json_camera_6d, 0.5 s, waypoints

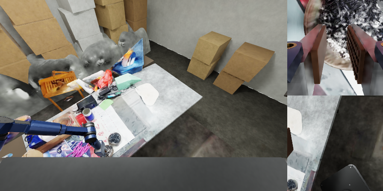R 508 20 384, 1 8 100, 78 62 -5, 75. L -300 452 905, -1 64 77, -18 -76 62, 19. Base. Camera 1049, 0 -63 -78
{"right": {"position": [0.508, 0.020, 0.384], "rotation": [0.621, -0.782, 0.058, 0.784, 0.618, -0.054], "gripper": 0.075}, "left": {"position": [-0.300, 0.452, 0.905], "rotation": [-0.983, 0.137, -0.122, -0.183, -0.759, 0.625], "gripper": 0.019}, "base": [0.000, 0.000, 0.000]}

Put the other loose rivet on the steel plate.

{"right": {"position": [0.508, 0.021, 0.385], "rotation": [0.621, -0.781, 0.058, 0.784, 0.619, -0.055], "gripper": 0.075}, "left": {"position": [-0.295, 0.444, 0.936], "rotation": [-0.998, 0.044, -0.045, -0.062, -0.771, 0.634], "gripper": 0.021}, "base": [0.000, 0.000, 0.000]}
